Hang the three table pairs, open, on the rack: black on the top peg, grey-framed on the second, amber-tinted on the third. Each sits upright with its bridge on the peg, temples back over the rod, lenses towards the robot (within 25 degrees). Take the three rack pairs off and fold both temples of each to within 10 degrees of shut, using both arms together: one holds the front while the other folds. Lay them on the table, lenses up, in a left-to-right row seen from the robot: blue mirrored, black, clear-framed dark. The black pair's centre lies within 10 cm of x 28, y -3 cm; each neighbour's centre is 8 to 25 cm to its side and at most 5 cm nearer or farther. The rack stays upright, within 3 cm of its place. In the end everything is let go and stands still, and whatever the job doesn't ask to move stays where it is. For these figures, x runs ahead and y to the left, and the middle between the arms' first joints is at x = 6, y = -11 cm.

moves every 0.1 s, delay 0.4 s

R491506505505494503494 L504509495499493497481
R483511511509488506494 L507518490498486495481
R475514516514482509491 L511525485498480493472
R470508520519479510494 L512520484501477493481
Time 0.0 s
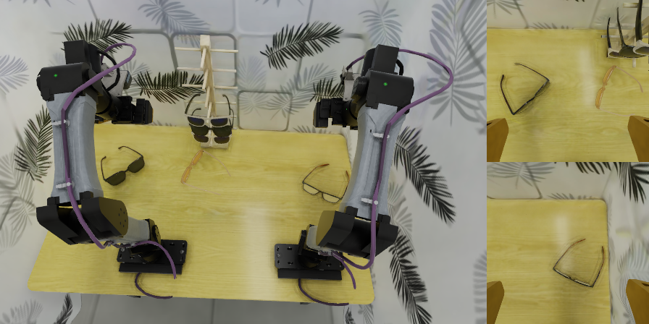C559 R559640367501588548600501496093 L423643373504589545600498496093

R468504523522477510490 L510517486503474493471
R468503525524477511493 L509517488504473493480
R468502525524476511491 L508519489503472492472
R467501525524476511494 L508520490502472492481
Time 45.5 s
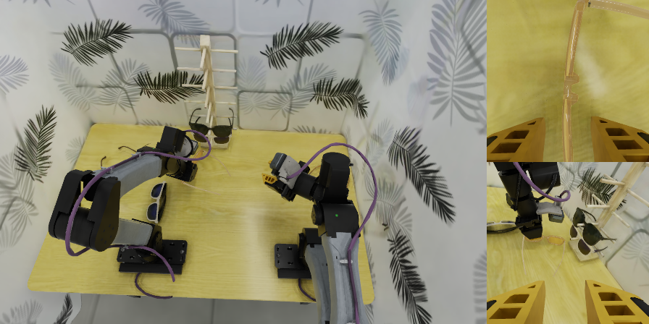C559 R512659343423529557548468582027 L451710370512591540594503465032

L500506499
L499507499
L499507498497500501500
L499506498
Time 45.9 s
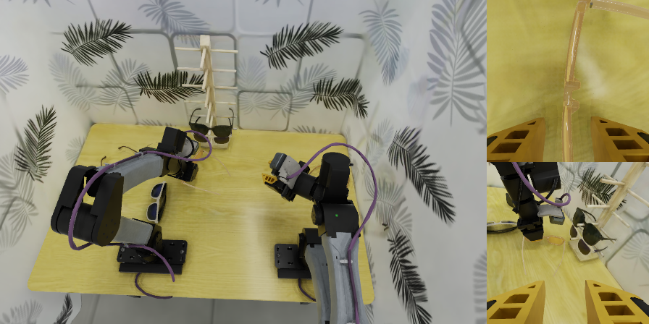C559 R512659343423529557548468582027 L451711371512591540594503465032

L500503499
hold
hold
hold
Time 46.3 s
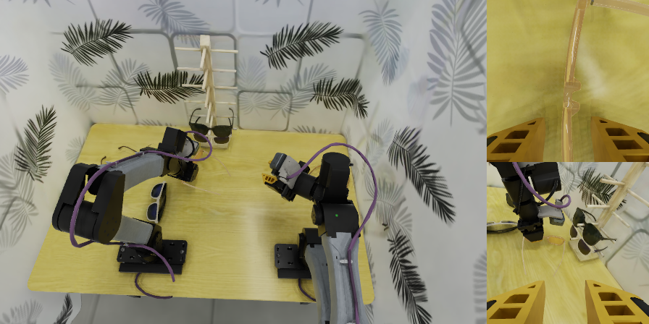C559 R512659343423529557548468582027 L451712371511591539594503465032

hold
L500499500500500500467
L500499500500500500467
L500499500500500500489
L500499500500500500493
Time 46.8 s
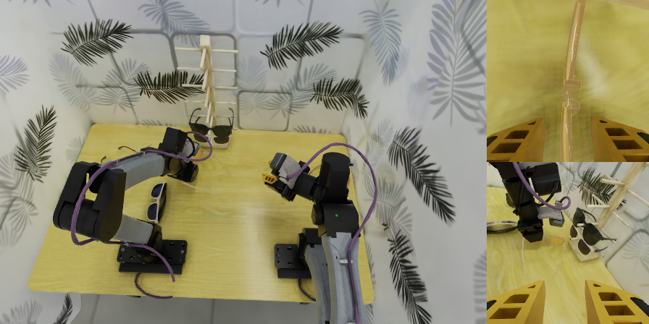C559 R512659343423529557548468582027 L451713370511592538594503465032

L500499500500500500493
L500499500500500500493
hold
hold
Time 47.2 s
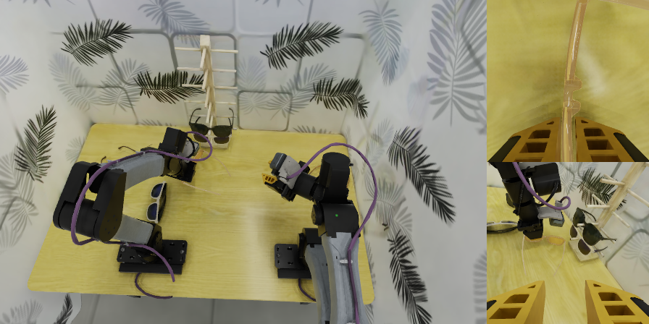C559 R512659343423529557548468582027 L451713370511592538594503466007

L499488490
L498477481
L498472476
L498468472500497500493
L498470467497495500493
L498476473496495500493
L501476476496489497493
L504478475496484496493
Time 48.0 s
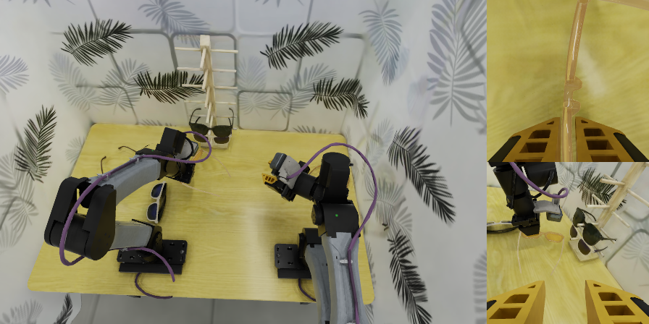C559 R512659343423529557548468582027 L451707366512591540594503465007

L509477473495479494493
L510476474495475492493
L509477476495471491493
L507479476495469491493
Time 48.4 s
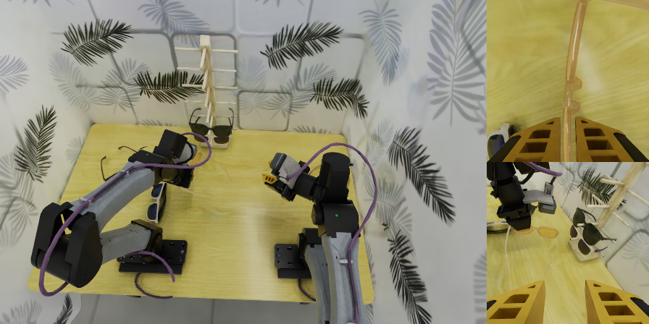C559 R512659343423529557548468582027 L453700358511592538595501469007

L507479478495468491493
L507478482496468491493
L508477486496467491493
L508478488495467492493
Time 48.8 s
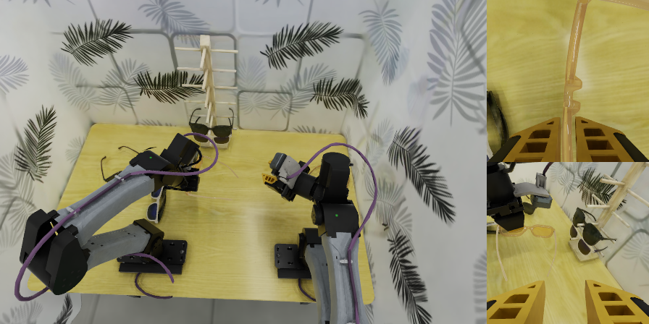C559 R512659343423529557548468582027 L459694349511593536599492489007

R486505497 L506481493495470493493
R472510494 L504485495495472495493
R466511494 L502488497496476496493
R472507503503509501500 L504487499496477496493
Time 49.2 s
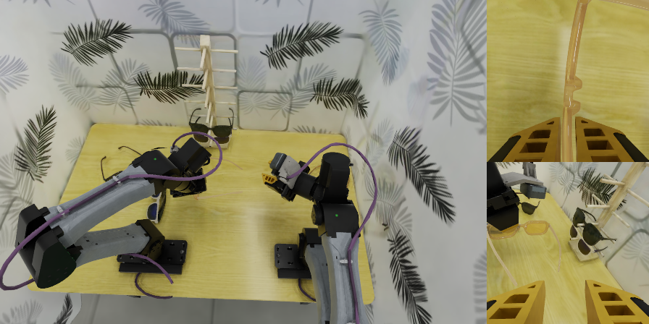C559 R512659343423529557548468582027 L465687344511593535597483516007

R476503513504516502500 L505486501497478496493
R477500516504517503500 L505486502497480496493
R489493520504517504500 L507485504497478495493
R502488524505518505500 L509484506496476495493
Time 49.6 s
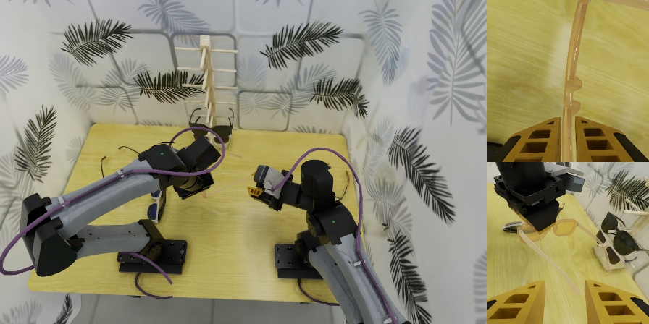C559 R499666335416533544535470589027 L469683343509594533590478538007

R508484522505516506500 L510483507495475494493
R506485515505511506500 L509485507495477495493
R505487511504508505500 L505488504496480496493
R504488509504506504500 L501492501496486498493
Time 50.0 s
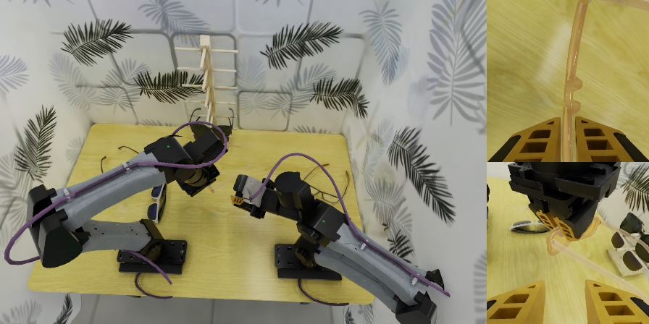C559 R491670335419535547538470588027 L473679345509594532578473556007

R503490506503505504500 L500494499496489498493
R502492504502503503500 L500494499496490499493
R501495502 L501493500496490498493
L502493501496490498493
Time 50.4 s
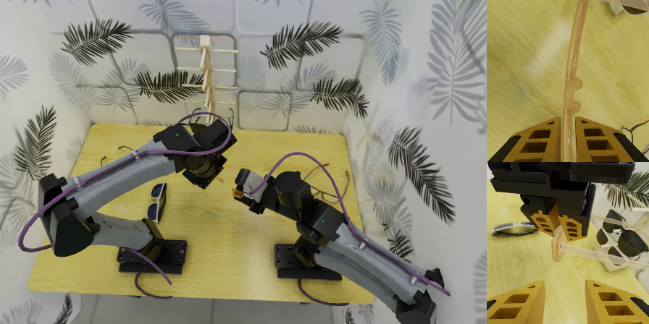C559 R493669338422532553544469584027 L477675348509594532565470570007

L502493500496490498493
L502494499496491499493
L499496498496494499493
L497498497496496500493
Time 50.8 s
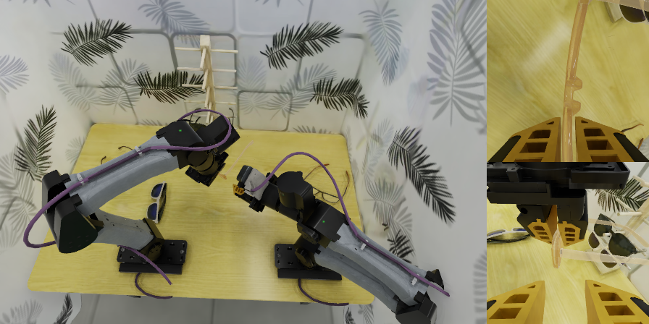C559 R493666339423529557548469582027 L478674349509595531558470576007

L496499496497498501493
L497498496497499501493
L497498496497499501493
L497498496497499501493
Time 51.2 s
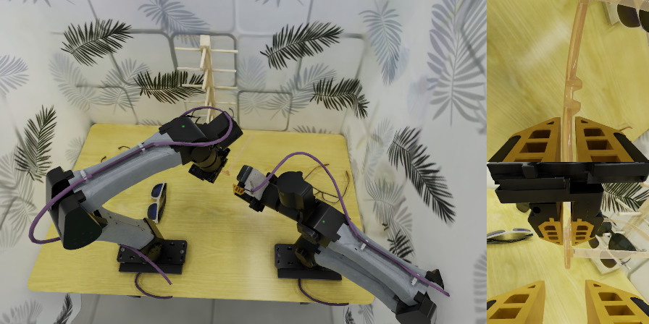C559 R493666339423528557548469582027 L480672351509595531551469580007

L498499497
L498500497
L499501498
hold
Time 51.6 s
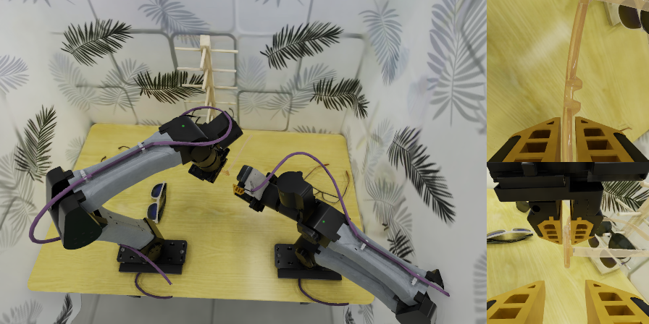C559 R493666339423528557548469582027 L479672350508595531550469581007

hold
hold
hold
R495505503
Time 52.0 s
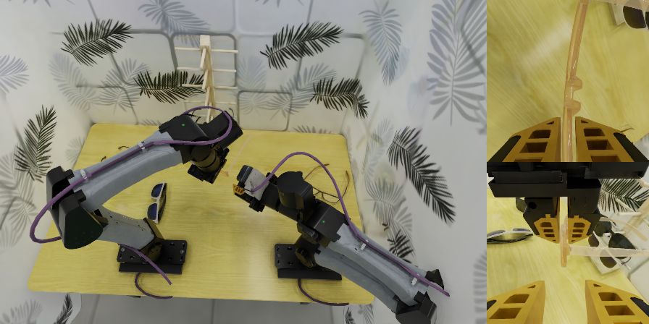C559 R493666339423528557548469582027 L479672349507595529550472582007

R491510507499499500500
R487512510
R485513511
R488506507
R489501507502499503500
R489499507502499503500
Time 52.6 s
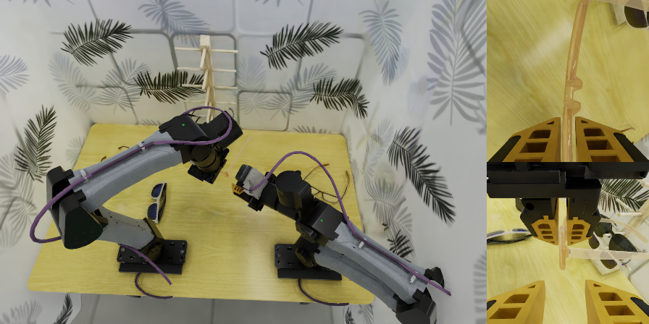C559 R491668341423530556548469582027 L479672349507596528550472582007

R489502507
R491504505
R492502504
R492501503
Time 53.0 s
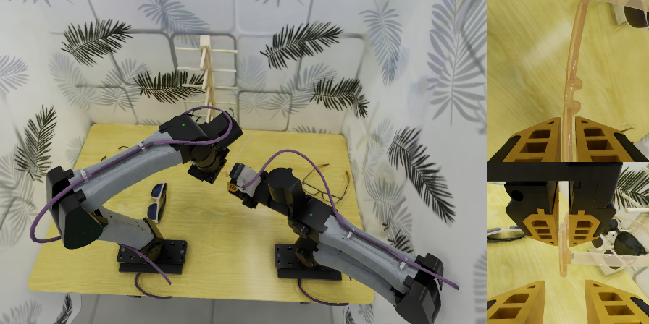C559 R488670343423530556548469582027 L479672349507596528550472582007

R491503504
R491504504
R492503503
R494501501
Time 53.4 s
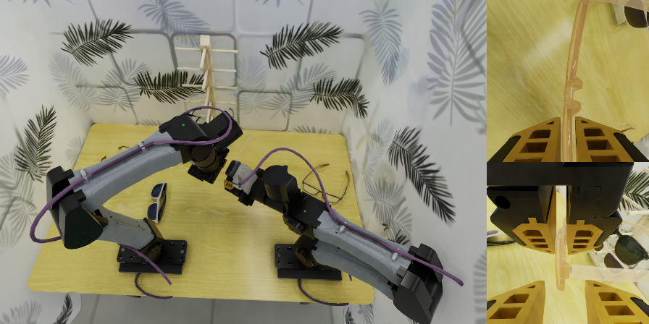C559 R486671345423530556548469582027 L479672349507596528550472582007

R496500499
R497501498
R497501498
R498502498
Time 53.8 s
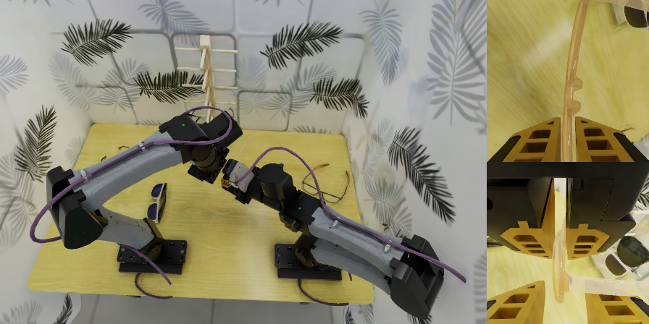C559 R484672347423531556548469582027 L479672349507596528550472582007

R498502499
R499501499
hold
hold
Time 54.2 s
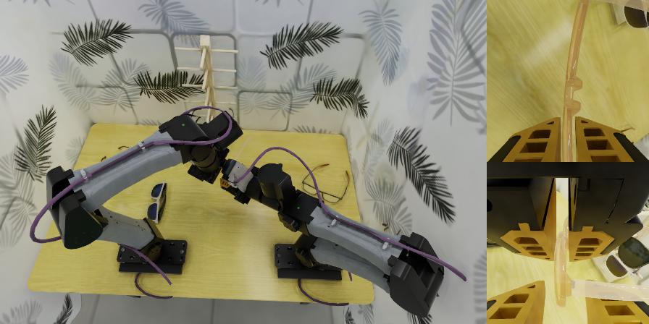C559 R484672346423531556547469583027 L479672349507596528550472582007

R500501500500500500473
R500501500500500500473
R500500500500500500491
R500500500500500500494
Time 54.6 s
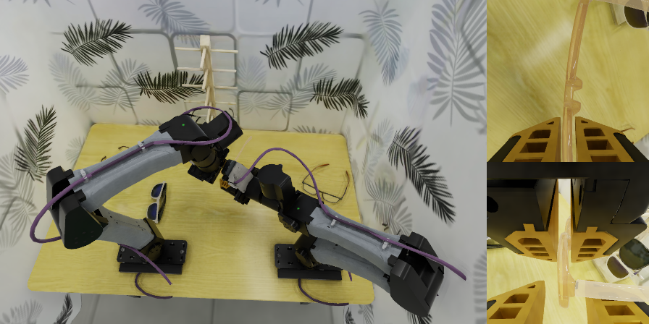C559 R484672346422530555547469583027 L479672349507596529550472582007

R500500500500500500494
R500500500500500500494
hold
hold
